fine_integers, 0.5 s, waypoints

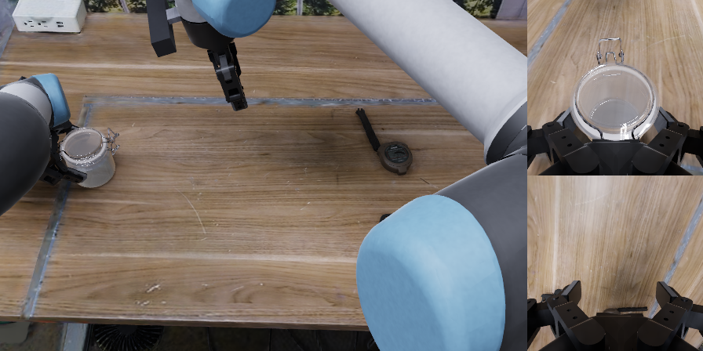R 582 186 243, 5 -20 -98, 98 21 0, 85. L 587 465 47, 9 -71 -69, -99 -13 0, 85. Camera -35 134 869, 58 1 -81, 1 -100 0
58211,18601,24253,18703,23096,-1887,8478,58742,46544,4717,18749,-16465,7998,8491

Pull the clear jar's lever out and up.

58226,18609,24259,18710,23091,-1895,8496,57866,52409,11954,18751,-16449,7966,8500
